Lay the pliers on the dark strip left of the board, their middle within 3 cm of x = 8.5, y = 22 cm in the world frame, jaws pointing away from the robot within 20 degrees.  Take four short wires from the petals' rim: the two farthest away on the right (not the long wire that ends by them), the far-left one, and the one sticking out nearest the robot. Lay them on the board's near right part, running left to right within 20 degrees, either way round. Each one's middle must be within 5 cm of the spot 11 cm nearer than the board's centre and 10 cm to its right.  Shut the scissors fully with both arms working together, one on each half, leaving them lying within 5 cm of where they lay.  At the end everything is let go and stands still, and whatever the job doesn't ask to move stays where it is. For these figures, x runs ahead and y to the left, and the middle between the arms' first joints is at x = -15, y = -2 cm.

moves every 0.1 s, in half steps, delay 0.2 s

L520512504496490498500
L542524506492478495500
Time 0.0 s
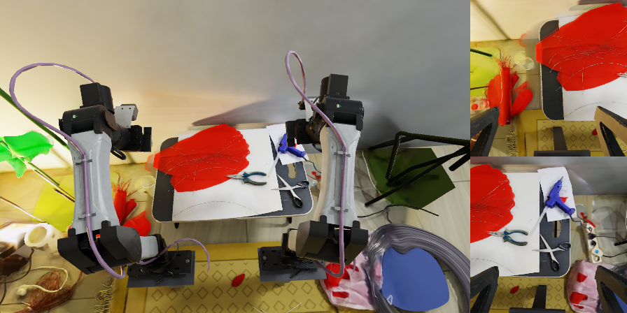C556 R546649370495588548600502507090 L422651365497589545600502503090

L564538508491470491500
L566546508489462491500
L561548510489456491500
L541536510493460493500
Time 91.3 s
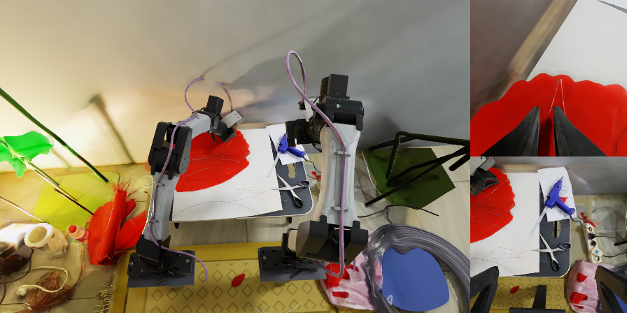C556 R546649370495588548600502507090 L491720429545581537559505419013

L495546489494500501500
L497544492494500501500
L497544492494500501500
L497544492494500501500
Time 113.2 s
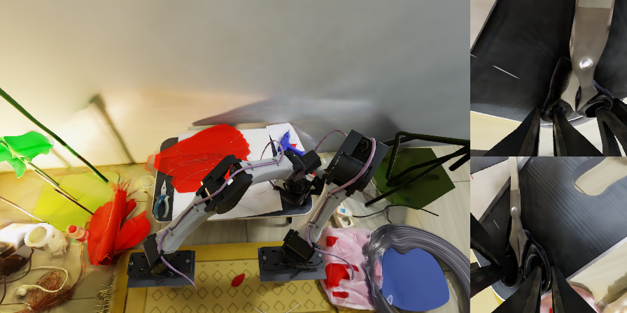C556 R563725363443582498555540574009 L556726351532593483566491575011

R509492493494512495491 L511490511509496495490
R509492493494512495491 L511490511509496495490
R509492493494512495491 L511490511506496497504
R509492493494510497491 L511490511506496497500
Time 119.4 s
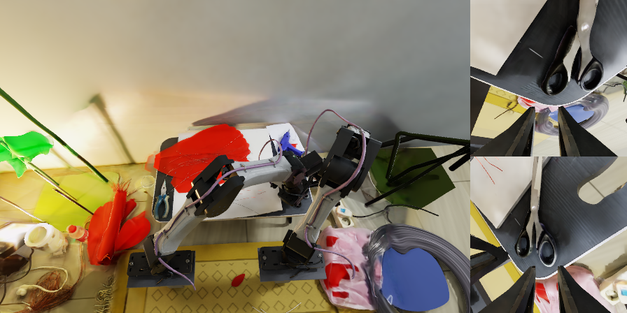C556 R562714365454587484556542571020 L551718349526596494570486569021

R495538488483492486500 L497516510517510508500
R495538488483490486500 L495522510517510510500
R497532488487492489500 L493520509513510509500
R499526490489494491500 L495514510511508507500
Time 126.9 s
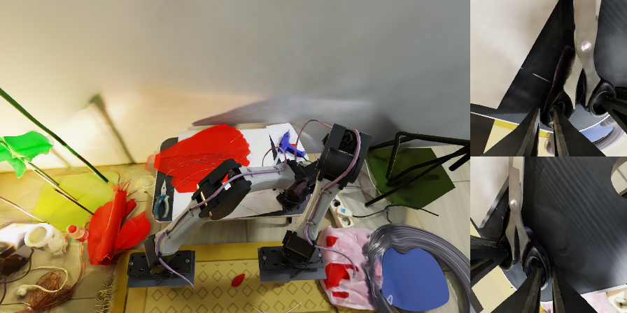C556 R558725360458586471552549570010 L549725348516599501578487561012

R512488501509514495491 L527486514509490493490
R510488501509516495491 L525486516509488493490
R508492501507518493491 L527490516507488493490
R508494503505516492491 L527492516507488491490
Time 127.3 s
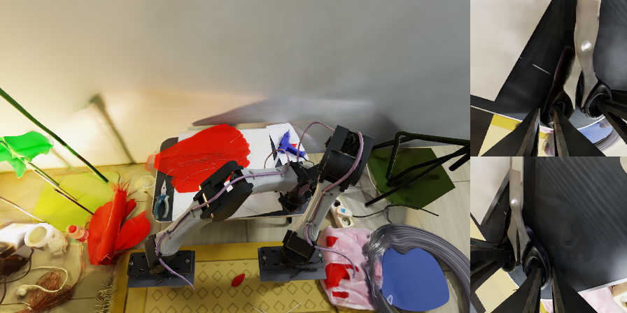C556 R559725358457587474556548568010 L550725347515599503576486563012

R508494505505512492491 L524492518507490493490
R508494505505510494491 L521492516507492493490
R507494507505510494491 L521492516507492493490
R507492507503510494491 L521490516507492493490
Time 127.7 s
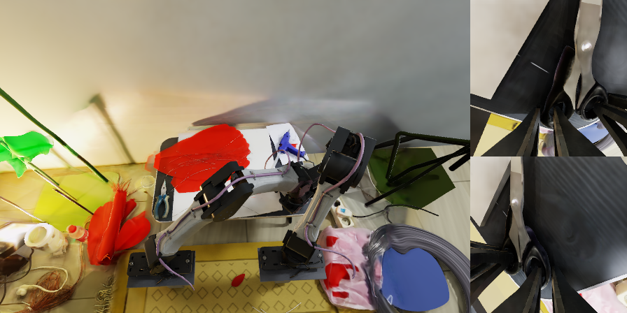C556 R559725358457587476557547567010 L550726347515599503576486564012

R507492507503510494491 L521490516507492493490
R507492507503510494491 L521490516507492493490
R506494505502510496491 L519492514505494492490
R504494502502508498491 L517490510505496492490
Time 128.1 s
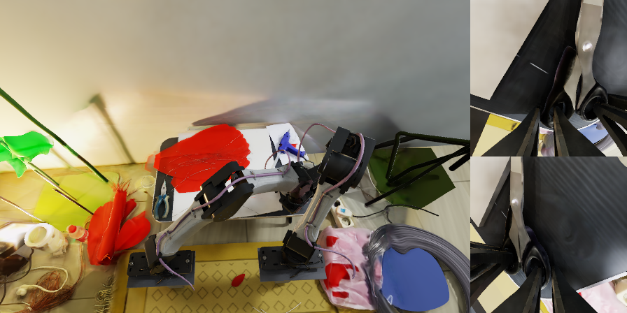C556 R560725358459588477559545567010 L551726348515599504574486565012

R500494498 L516490505503498494490
R496494498 L514488505501498494490
R494496497 L510490503
R492496495 L508492503
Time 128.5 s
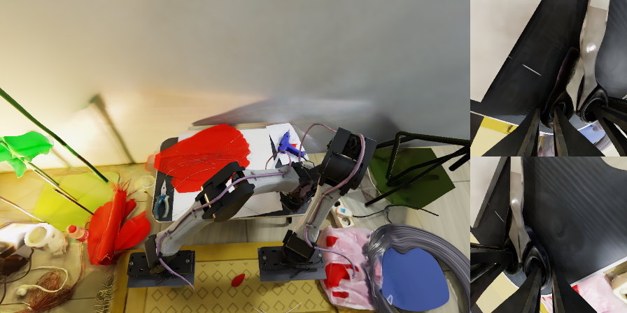C556 R561725359460589480562542566010 L552726349516599506574484566012

R492498495496502504491 L506492503
R492498495495502506491 L506492503
R492498495495502506491 L506492503
R492498495 L506492503
R492498495 L506492503
R492498495 L506492503
R492498495 L506494501
R492498495 L506494501
R492498495 L506494501
R492498495 L506494501
R492498495 L506494501
R492498495 L506496501
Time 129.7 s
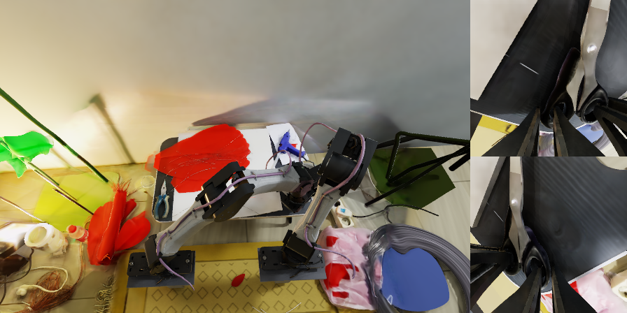C556 R561724359460589480562543566009 L552725349516598506573484566012

R492498495 L506494501
R492498495 L506494503
R492498495 L504494502
R494498497 L506498503
R496500500 L506500503
L504500502502500498514
L504500502502500498507
R496500500 L504500504502502498505
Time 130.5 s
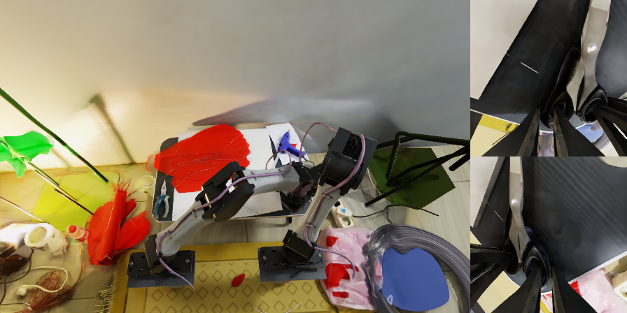C556 R561725359459589479562544565009 L552725349517598505573484567013

R500498498502494500491
R500500498502492498491 L500500502502506500500
R500500498502492498491 L500500500502506500500
R500500498502492498491 L500500500502506500500
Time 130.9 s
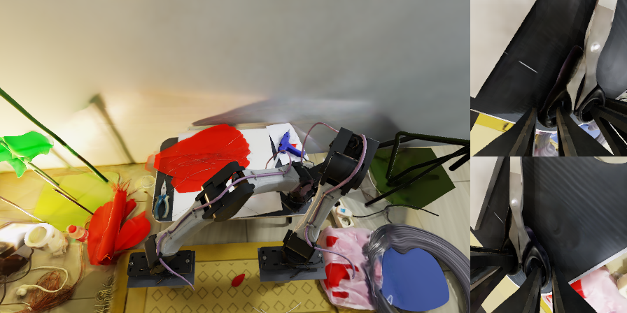C556 R561725359457588480564545562009 L552725349517598505571484568019

R500500498502492498491 L500496502502506500500
R500500498502492498491 L500490502502506500500
R500500498502492498491 L500484502502506500500
R500500498502492498491 L500478500502506500500
R500500498502492498491 L502470502502506498500
R502500500502492496491 L504466502504506498500
R504502500504492496491 L504464502504506496500
R504502500504490496491 L506460503504506496500
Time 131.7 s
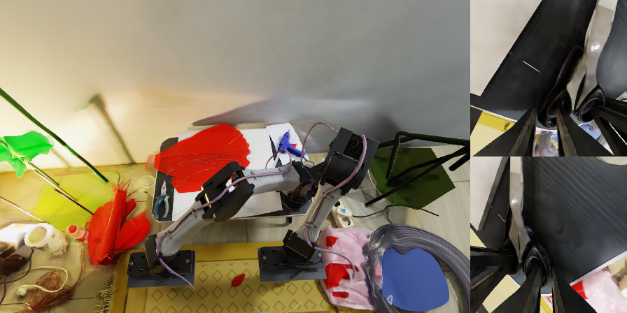C556 R561724359456587479563547562009 L552724349516599505572485568019

R506504503505490494491 L508454505505506494500
R508504503505490494491 L510450505505506494500
R510506503505490492491 L512452505505506494500
R512506505507490493491 L513454507507506493500
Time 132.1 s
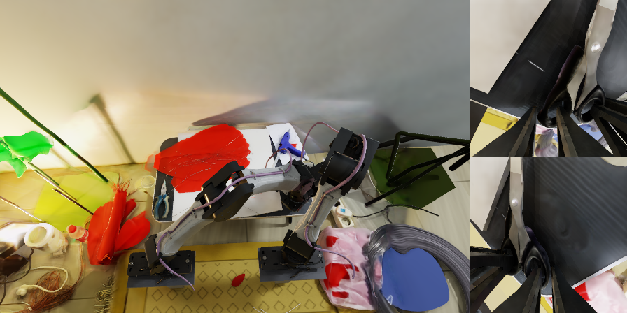C556 R560724358454586479563548561009 L551724348514599504572487568019

R514508505507490491491 L515460507507506491500
R514508505507490491491 L513464509507506491500
R514508505507490491491 L513464509507506491500
R514508505507490491491 L513466509507506491500
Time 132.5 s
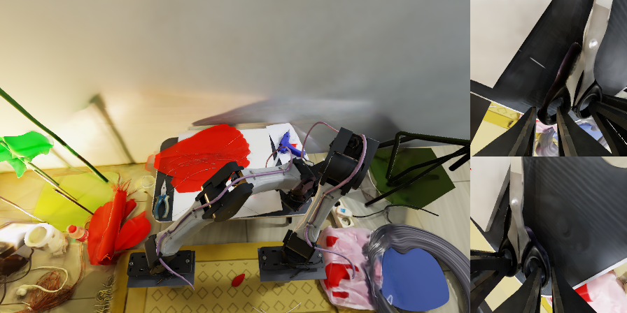C556 R560724358454586479563549561009 L551722348514599503572488568019

R514508505507490491491 L513466507507506493500
R514508505507490491491 L513466507507506493500
R514508505507490491491 L513466509507506493500
R514508505507490491491 L513468509507504493500
R514508505507490491491 L513470509507504493500
R514508505507490491491 L513470509507504493500
R514508505507490491491 L511476509507504493500
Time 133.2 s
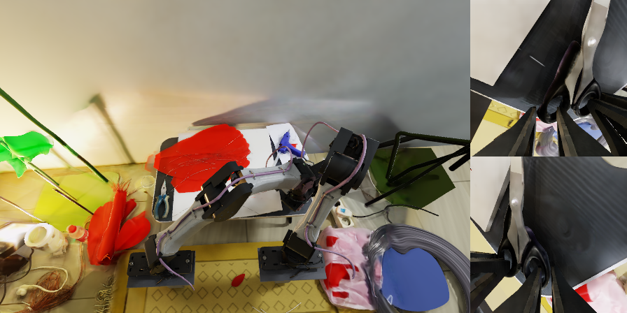C556 R560724358454586479563549561009 L551722348514599503572487568019

R514508505507490491491 L509482509507504493500
R514508505507490491491 L509484507507504493500
R514508505507490491491 L507490507507504493500
R514508505507490491491 L505496507507504493500
R514508505505490490491 L505500507507504493500
R514508505507490491491 L505504507507504495500
R514508505507490491491 L503504506506504497500
R514508505505490490491 L503504506506504497500
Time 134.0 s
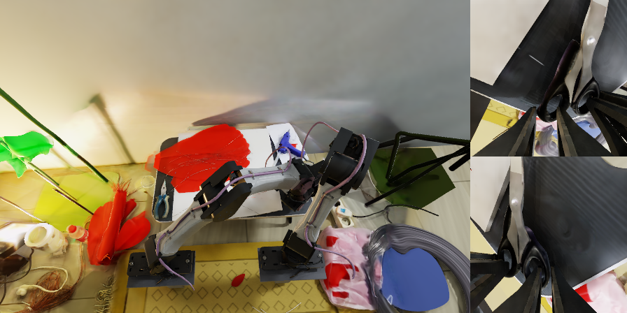C556 R560724358454586479563548561009 L551722348516599504572486568019

R512508503505490490491 L503502506504504496500
R512508503505490490491 L504502504504504496500
R512508503505490490491 L504502504504504496500
R512508503505490490491 L504502504504506496500
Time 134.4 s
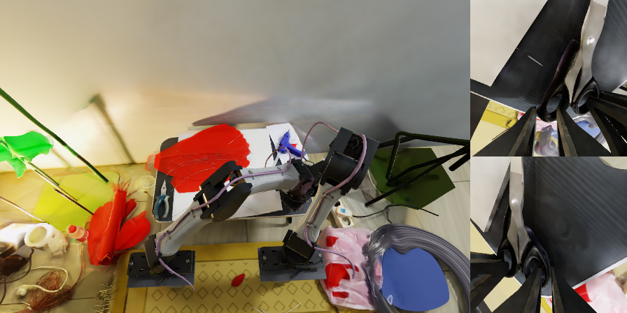C556 R560724358454586479563548561009 L551722348516599504572485568019

R512506503505490490491 L502502504504504496500
R512506501505490490491 L502502504504504498500
R512506501505490490514 L504502504504506498500
R512506501505490490508 L502502504504504498500
R512506501505490490506 L502502504504504498500
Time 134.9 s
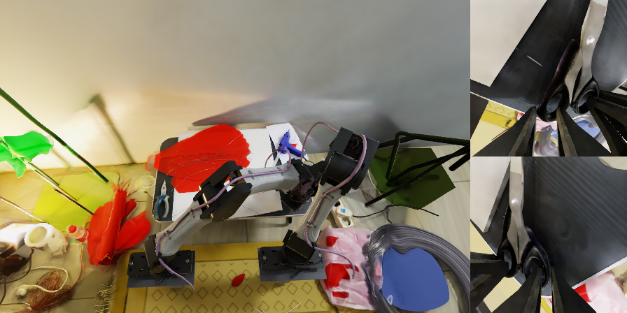C556 R560724359454586480563548561010 L552722348517598504572485568019

R512504499503490490500 L488508501503504506500
R512502497501490492500 L478516502503504510500
R512500495501492492500 L470524503501502514500
R512500495501492492500 L470524503501500514500
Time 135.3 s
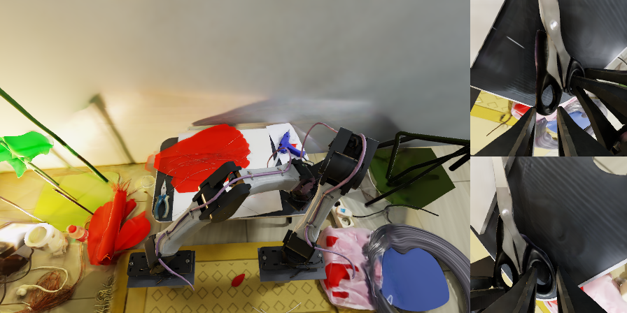C556 R560724359455587481562546563018 L556719348524597505572478566019

R512500495501494492500 L470524503501500514500
R512500497499496494500 L472522503501498512500
R510500499 L476518504501498512500
R508500503 L480514502499498510500
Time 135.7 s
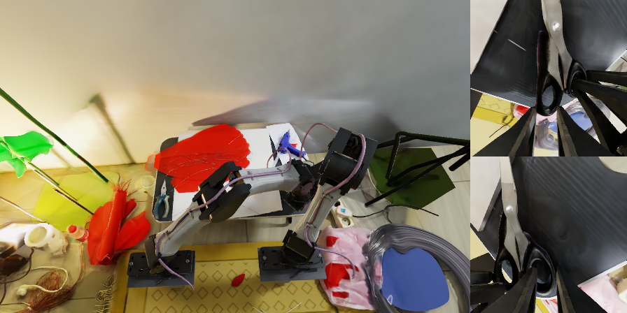C556 R560724358457588479561546564017 L554720348522597507573479565019

R507502507 L486510497495498506500
R511506517508502497500 L489510483491502505500
R508506519508502497500 L492510479491502505500
R508506519508502497500 L492510479491502505500
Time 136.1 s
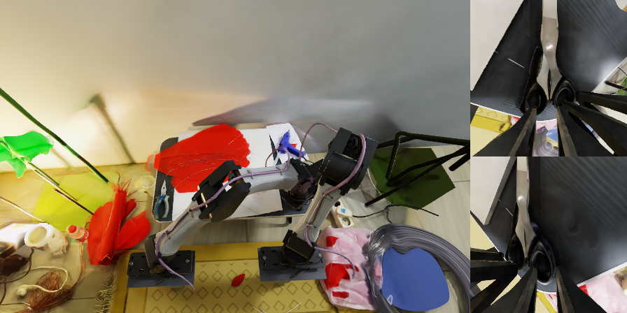C556 R560724356457587476561548563017 L553720351521597510572478566019

R508506519508502497500 L494510479491502505500
R509504517508502497500 L498508482492502503500
R507504515506502499500 L499506488
R505502511 L503506494
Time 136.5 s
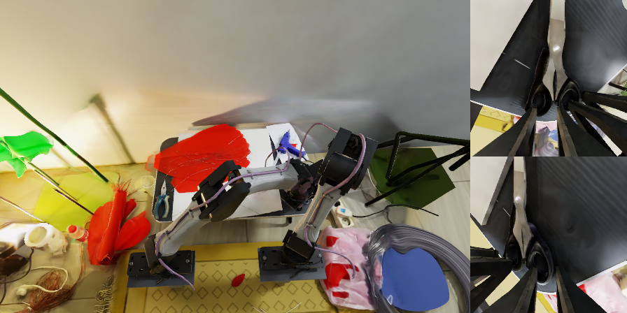C556 R560724357458588477561546564017 L552721350519598508573481566019

R501500508 L504504498
R499500506 L504504500
hold
hold
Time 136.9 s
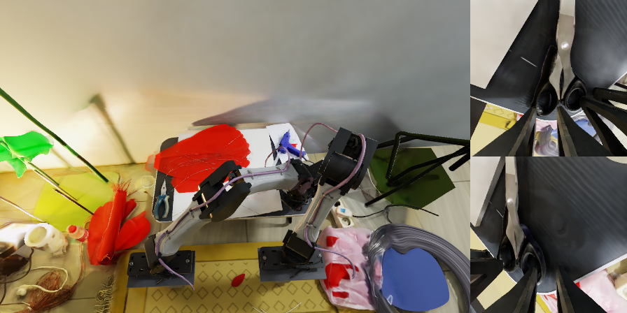C556 R561725359459588479562545565017 L552721349518598506573482566019

hold
hold
hold
hold
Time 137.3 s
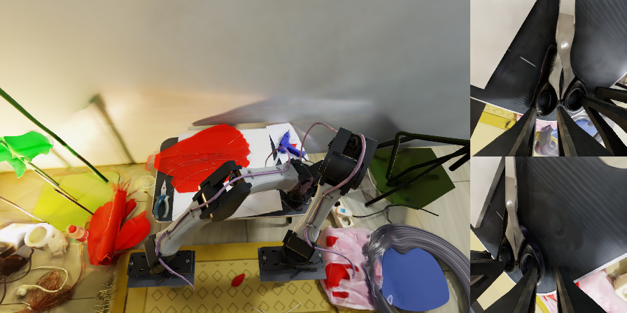C556 R561724359458588479562544565017 L552721349518598506573482566019

R498496496 L498492500
R498492496 L494484497
R496486496 L486474495
R496478496 L478466494
R497470494 L469456491
R497460494 L465442489
R498452496 L467428491503500494500
R498446496 L468426493505500494500
R502444498 L472436495
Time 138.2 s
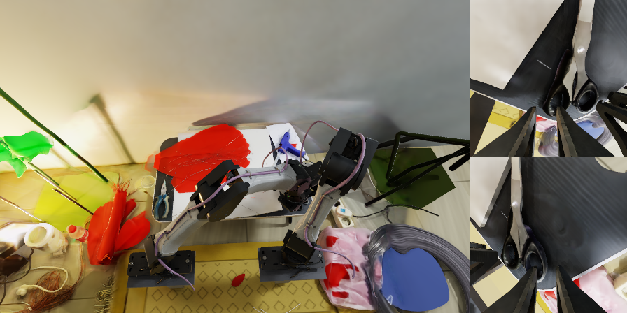C556 R561721359458588479562544565017 L548719347517598505573484566019

R504446496 L474450498
R504450496 L476462498
R503456492 L476468498
R503460490 L480468500
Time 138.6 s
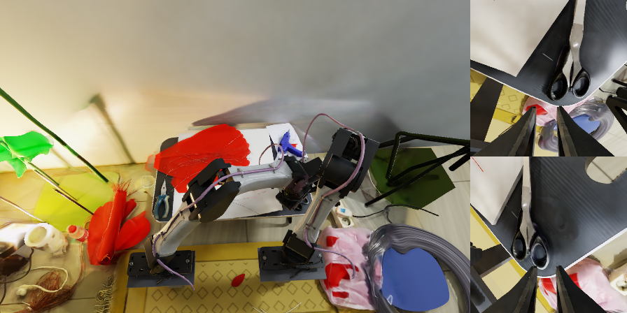C556 R562715361458589480562544565017 L546714346518598506573483566019

R503464490 L482466502
R505466492 L484464503
R505466492 L484466503
R507466495 L484466503
